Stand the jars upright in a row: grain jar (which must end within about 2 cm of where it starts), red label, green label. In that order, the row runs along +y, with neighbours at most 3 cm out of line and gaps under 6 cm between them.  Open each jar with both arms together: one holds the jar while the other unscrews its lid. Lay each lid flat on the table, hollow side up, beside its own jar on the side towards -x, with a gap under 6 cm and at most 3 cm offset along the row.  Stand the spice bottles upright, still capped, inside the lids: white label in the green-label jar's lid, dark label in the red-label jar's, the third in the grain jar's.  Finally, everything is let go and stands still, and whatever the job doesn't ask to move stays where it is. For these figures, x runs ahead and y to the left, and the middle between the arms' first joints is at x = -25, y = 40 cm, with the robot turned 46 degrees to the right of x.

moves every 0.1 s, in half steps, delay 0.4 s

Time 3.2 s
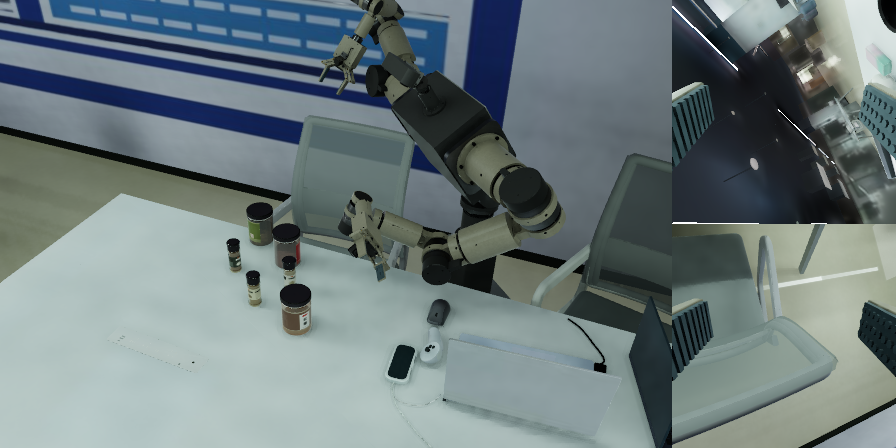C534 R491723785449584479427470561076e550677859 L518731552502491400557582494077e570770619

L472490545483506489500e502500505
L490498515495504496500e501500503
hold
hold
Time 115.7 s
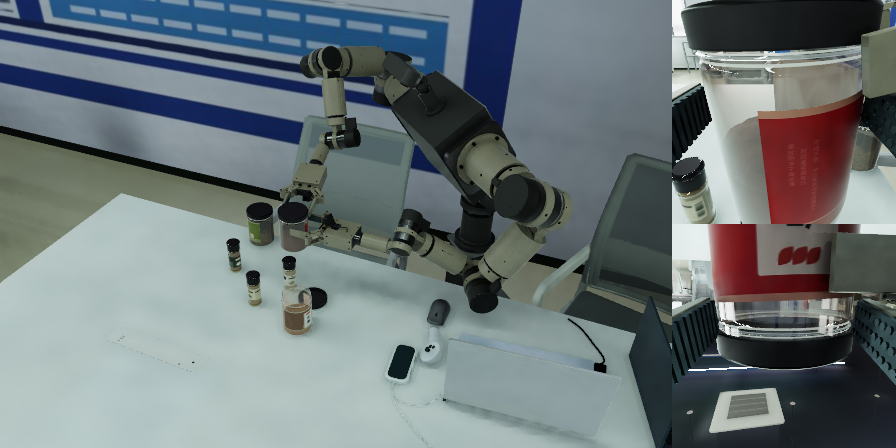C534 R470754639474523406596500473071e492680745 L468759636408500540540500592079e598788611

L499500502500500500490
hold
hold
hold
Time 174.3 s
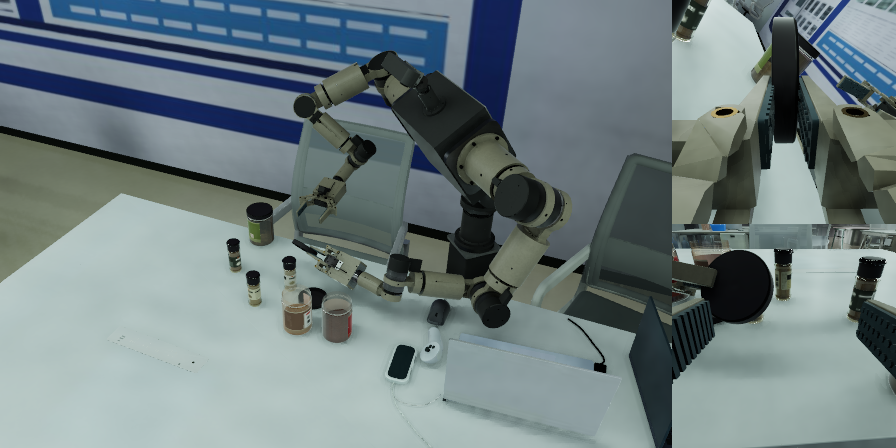C534 R476789682453517413412500547075e473730768 L480793646430508571554442560012e600791595

L531504458443516543490e512498457
L532506461444518541490e512496457
L532506459445518539490e513496458
L532506461447520538490e515494461
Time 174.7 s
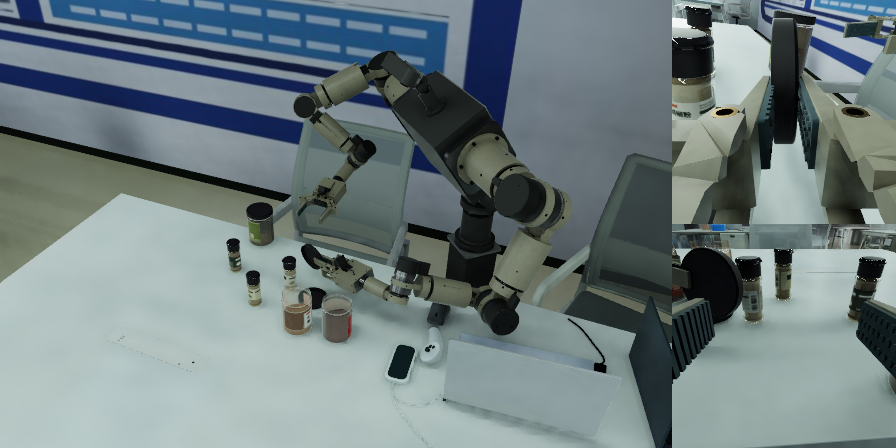C534 R476789682453517413412500547075e473730768 L486793637433516572572492569012e602791586

L534508461447522538490e514494463
L534510461448520536490e516492463
L533510463451520535490e516492463
L532510467454522532490e513492466
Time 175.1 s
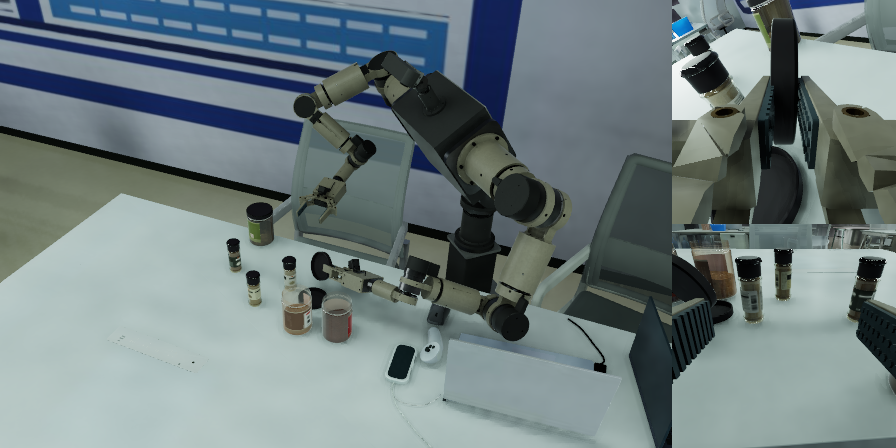C534 R476789682453517413412500547075e473730768 L493795628437527572575543550012e605790577

L530510466455522528490e511490470
L529510468460522526490e510490472
L525508473464520523490e512492474
L522508474467518520490e511492476
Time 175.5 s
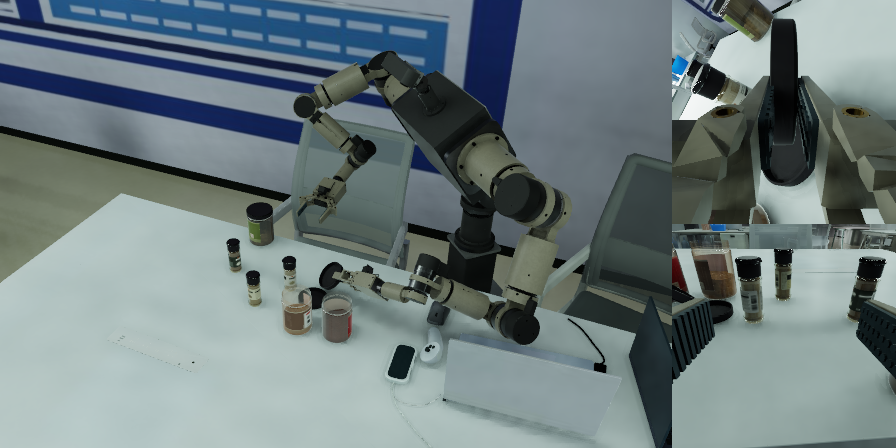C534 R476789682453517413412500547075e473730768 L501797620439538570564575515012e609789569

L521506478472516517490e511492481
L520504482478514513490e510494485
L516504487481512510490e507494488
L510504491486508508490e505496491
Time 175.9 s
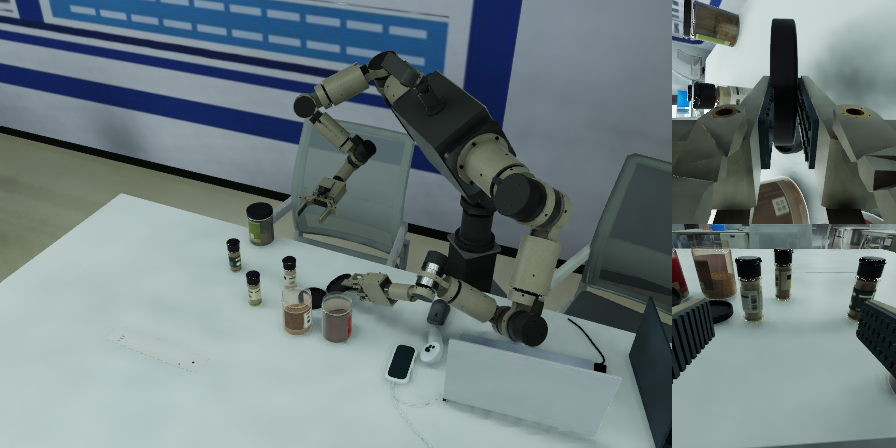C534 R476789682453517413412500547075e473730768 L507799614442547566548586481012e611787563

L507502494494504504490e504498495
Le503500499
hold
hold
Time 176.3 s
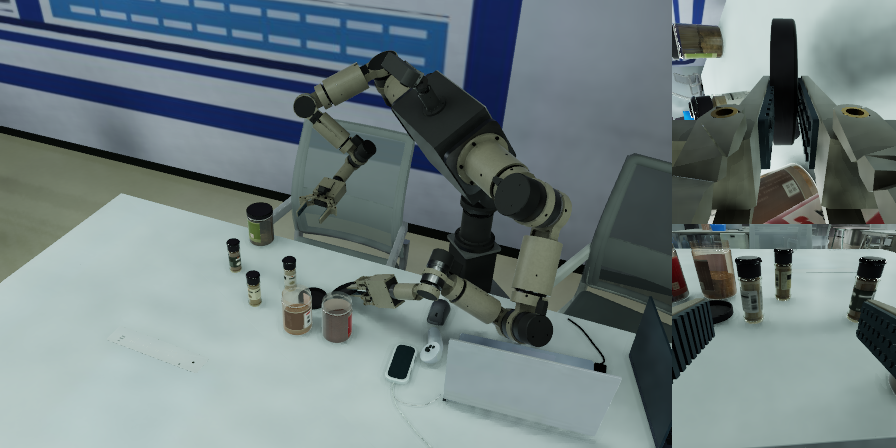C534 R476789682453517413412500547075e473730768 L510800610443553564537585463012e612785560

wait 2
L500512500
L500524500
L502528501
L502520501
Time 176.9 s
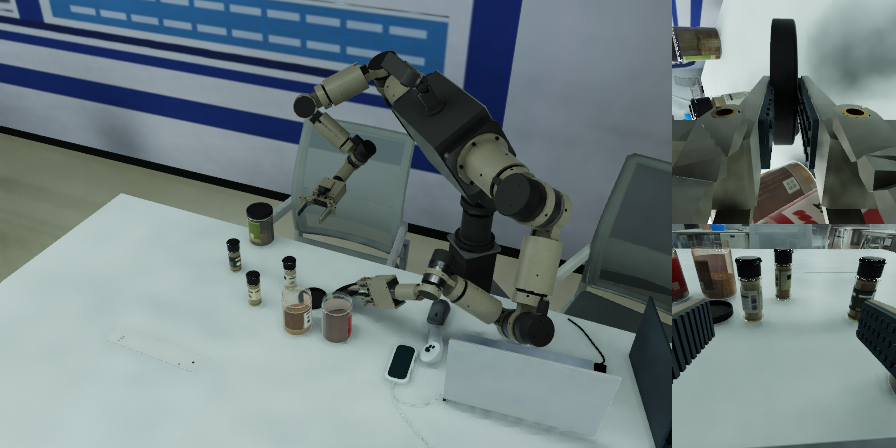C534 R476789682453517413412500547075e473730768 L511800609443553563536585461012e613785560

L500512500
L500510500
L499506502
hold
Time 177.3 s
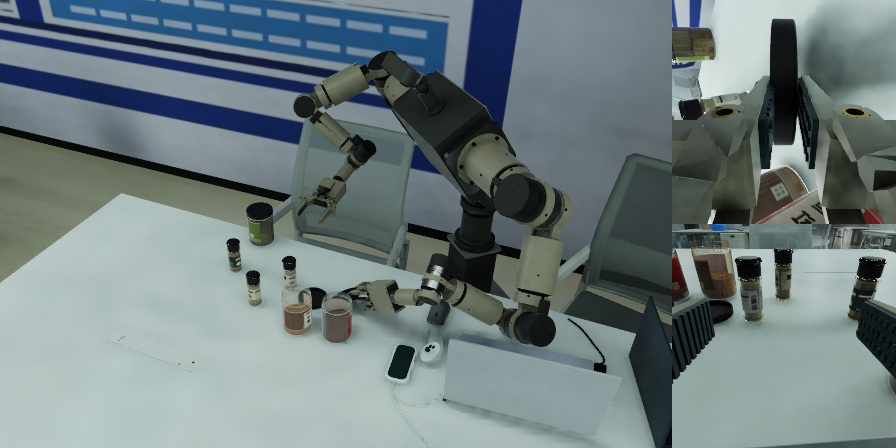C534 R476789682453517413412500547075e473730768 L511805609444553563536585461012e615786561

L500500500500500500540
L500500500500500500540
L500500500500500500540
L500500500500500500538
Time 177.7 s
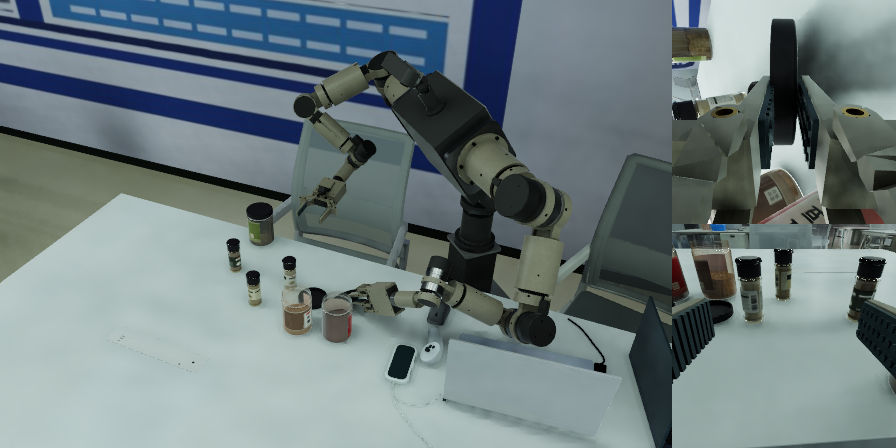C534 R476789682453517413412500547075e473730768 L511806609444553563536585461012e615786561

L500500500500500500523
L500500500500500500512
hold
hold
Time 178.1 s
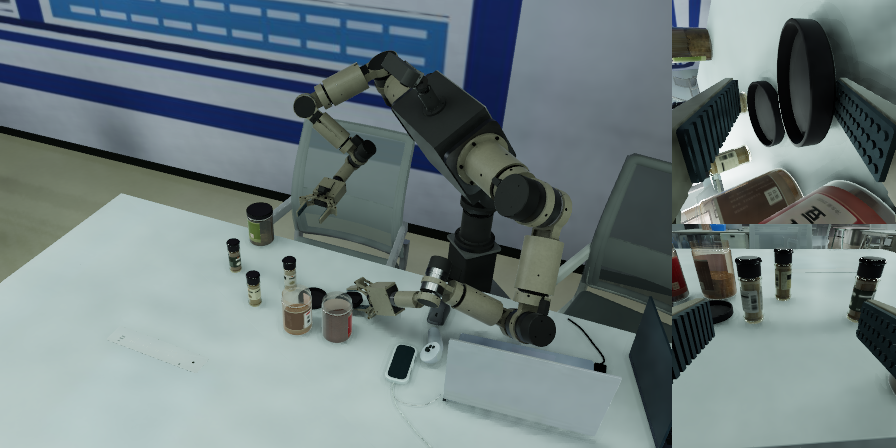C534 R476789682453517413412500547075e473730768 L511806609444553563536585461058e615786561

hold
hold
L504500495
L510498491
